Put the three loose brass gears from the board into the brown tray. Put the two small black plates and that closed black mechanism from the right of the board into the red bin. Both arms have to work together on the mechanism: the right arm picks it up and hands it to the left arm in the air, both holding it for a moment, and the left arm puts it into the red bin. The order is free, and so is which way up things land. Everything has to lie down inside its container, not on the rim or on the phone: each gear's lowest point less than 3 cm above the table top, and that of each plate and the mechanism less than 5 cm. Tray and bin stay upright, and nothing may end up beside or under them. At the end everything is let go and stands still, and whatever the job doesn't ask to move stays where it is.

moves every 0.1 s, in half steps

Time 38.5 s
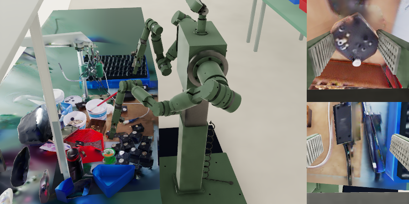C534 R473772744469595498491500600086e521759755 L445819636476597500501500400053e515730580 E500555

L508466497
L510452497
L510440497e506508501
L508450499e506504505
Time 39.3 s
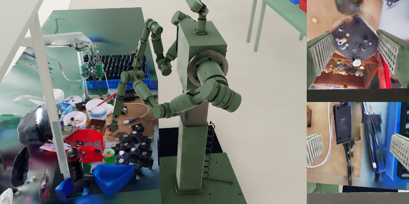C534 R473772744469595498491500600086e521759755 L448804635476597500501500400053e515732578 E500555

hold
L499484494
L497470486
L491454469504488500490
L488444455506476501490
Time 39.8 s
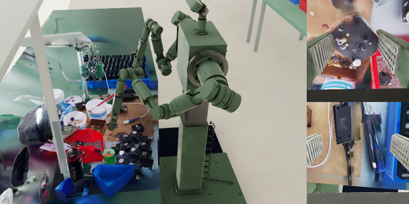C534 R473772744469595498491500600086e521759755 L447796630476597500508502400053e514733575 E500555

L487460449512460503490
L485478446518448504490
L487488445518444502490e501524464
L487488447518444502490e499520464
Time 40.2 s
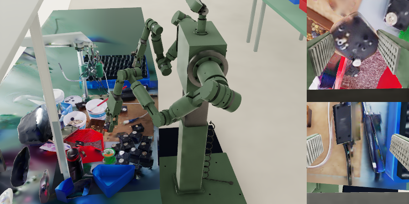C534 R474772744469595498491500600086e521759755 L444791618473596502546515412053e515738569 E500555

L485486446518444502490
L487488447518444502490
L481490446518444502490
L477492448518444502490e502510480
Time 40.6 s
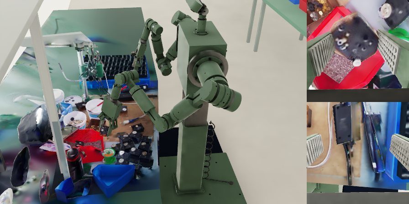C534 R474772744469595498491500600086e521759755 L440789608471596503575525439053e518742566 E500555

L468494453518444502490e496502480
L458496454516444502490
L440502460516444502490
L423508464518444504490
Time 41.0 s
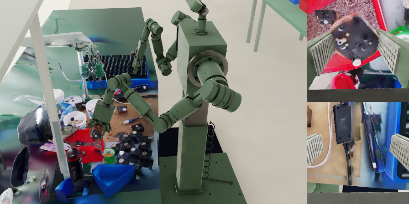C534 R473772744469595498491500600086e521759755 L428789597468595502594532486053e515739564 E500555

L413518469518448504490e465462489
L408528475516452502490e455446486
L429540481508468501490
L456550494502486500490
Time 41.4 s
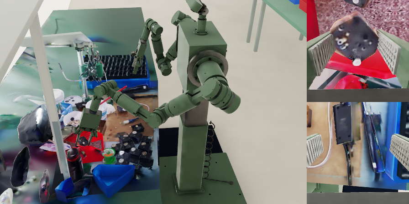C534 R473772744469595498491500600086e521759755 L411797593466594501593534517053e509732563 E500555

L472556497
L478552498
L484542500
L490530501
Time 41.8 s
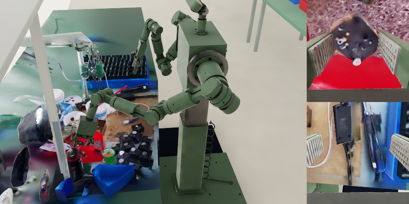C534 R473772744469595498491500600086e521759755 L406808593466594501592533518053e506727563 E500555

L494516499e493492491
Le497498490
hold
hold
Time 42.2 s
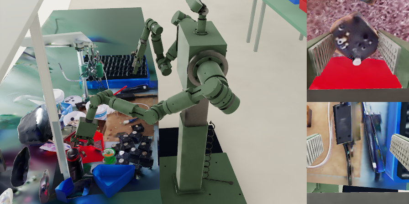C534 R473772744469595498491500600086e521759755 L406809593466594501592533518053e505726562 E500555

hold
hold
hold
R507504487500504498500 L500498500502500500515
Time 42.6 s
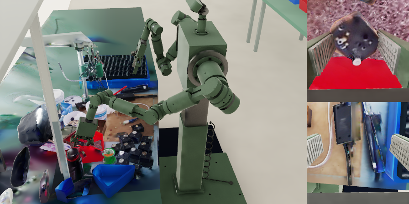C534 R474772743469595498492500600086e521759754 L406809593466594501592533519054e505727562 E500555

R513508473498506496500 L500498500502500500515
R519514452499510492500 L506484499500502500512
R526520434499516488500e502502458 L512468499
R534526415497518486500e509504445 L522444500500500500520
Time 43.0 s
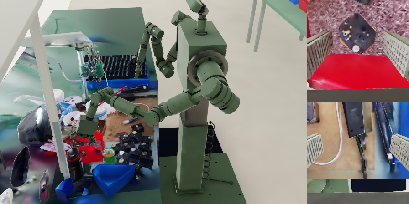C534 R479776731476597500503501600086e522760746 L408804592466594501593533518067e507729561 E500555

R539530405497522486500 L528422499500498500520
R538532399497522486460 L548416505512490501515
R536532399498520484460 L568414508524482502505e534552483
R528528396497518486460 L585432514534474501500e549564487
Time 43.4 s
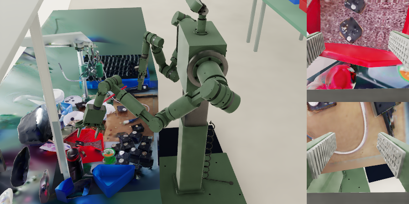C534 R487783710487599501520501598047e527760729 L420785594465593509590531532083e512738560 E500555

R522526394497518488479 L597444517542466500500
R514524395497516488500 L595454515547464492500
R508524392499514488500 L589454512549466488500
R502518410499512492500 L576460507548470482500
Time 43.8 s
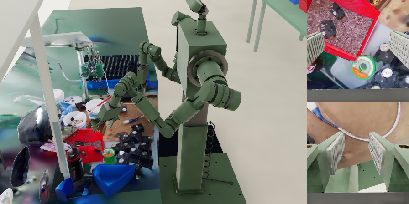C534 R489788689496600501531501595034e530758716 L438775597465589529580512559083e524748564 E500555

R501514424499510494500 L570464504548474476500e522512506
R501510446499506494500 L562464502549476474500e512508497
R501506464498504496500 L557466495549476474500
R500502482 L553468495549478472500
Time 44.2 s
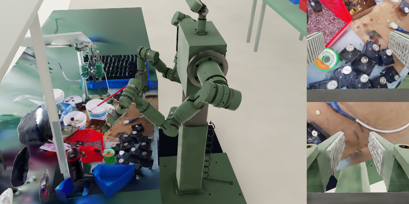C534 R489791676500600500537500593034e531755709 L454767597475577558563467571083e528749567 E500555

Re485498513 L551470495547480470500
Re482500516 L549468495547480470500e511506495
L547468494547480470500e517512490
L549472489545480470500
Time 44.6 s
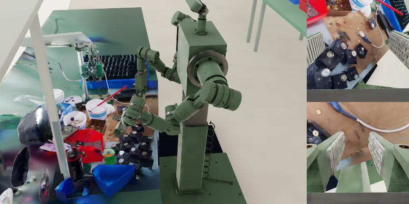C534 R489791675500600500537500593034e529755710 L465760597481557580540430559083e530749569 E500555

L549472491547480472500
L547470492547478470500
L547470492547478470500e535514511
Re485500513 L543474494540482476500e540520504
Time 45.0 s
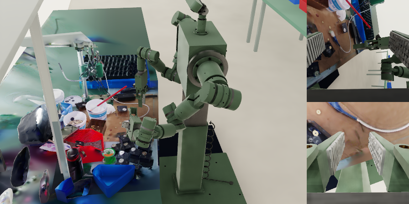C534 R489791675500600500537500593034e529755711 L475753596477529593514406533083e535750573 E500555

Re485500515 L539484492532486477500
L527488494524490484500
L516490496515492491500
L509494495507496495500e523516492
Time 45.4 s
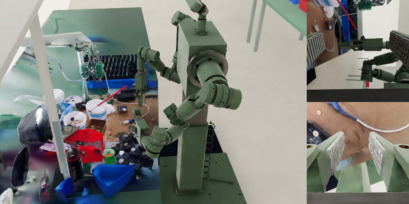C534 R489791675500600500537500593034e527755712 L480750595473516595501401517083e539751575 E500555

L502500496e517516486
L504504498
hold
hold
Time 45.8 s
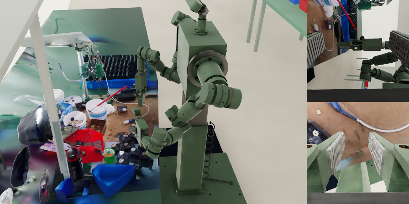C534 R489791675500600500537500593034e527755712 L481751595473516595500401517083e541752574 E500555

hold
hold
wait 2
R495498493500498502500e494496501
R482494476499496506500e479492506
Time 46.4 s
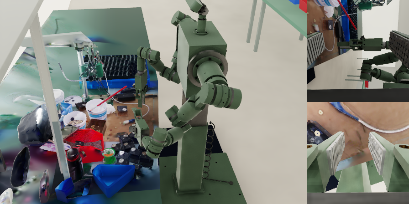C534 R488790674498600499536501593034e525755713 L481751595473516595501401517083e541753574 E500555

R468492455497494512500e463486511
R462490438493492513500e448480517
R464494430493490511500e436470522
R468502431497492512500e425462525
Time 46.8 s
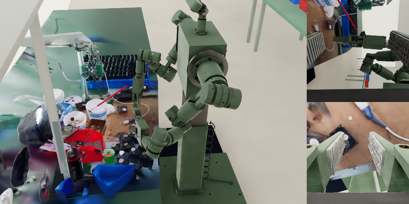C534 R481790659490599494529509595034e513749717 L481751595473516595501401517083e541753574 E500555

R478512440497496508500e421452527
R484524454500500500500e423446529
R488534475502508496500e425438527
R488540495505516494500e431434530
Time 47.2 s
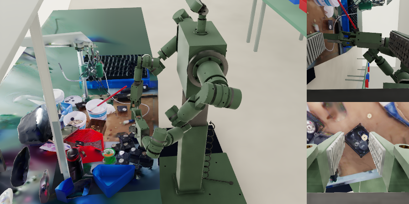C534 R479795649490599493531510595034e499739722 L481751595473516595501401517083e541753574 E500555

R485544513507522491500e437430528
R480538522507528491500e447434525
R477530528507530491500e458440522
R477522528505528492500e468450521
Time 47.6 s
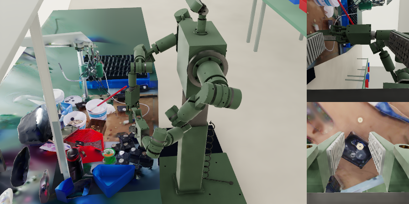C534 R475804654498600499552502585034e486725728 L481751595473516595501401517083e541753574 E500555

R480516524503522494500e476462518
R487508515502512498500e487478511
R493502505e496492504
hold
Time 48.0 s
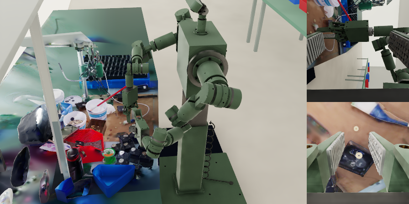C534 R473806656500600500559500581034e484720730 L481751595473516595501401517083e541753574 E500555

hold
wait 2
R494514503500502500488
R489528507498502498488
R493538507498500498491e524544504
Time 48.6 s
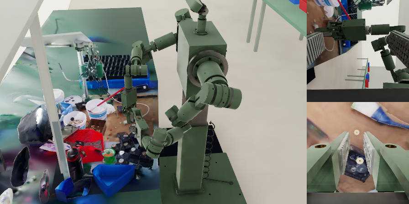C534 R471810657500600500560500580020e485722731 L481751595473516595501401517083e541753574 E500555

R495546506e530554497
R502538500
R502522500
R502514500
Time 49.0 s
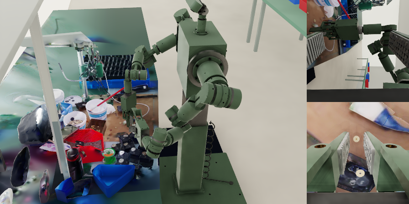C534 R471817657500600499560500580020e489729730 L481751595473516595501401517083e541753574 E500555

R500510500e519524494
R500506500e521526492
R504504496
R500502498
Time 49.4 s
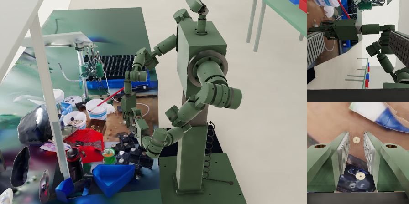C534 R471818657500600499560500580020e491733730 L481751595473516595501401517083e541753574 E500555

R500502500
Re510512497
Re509510495
hold
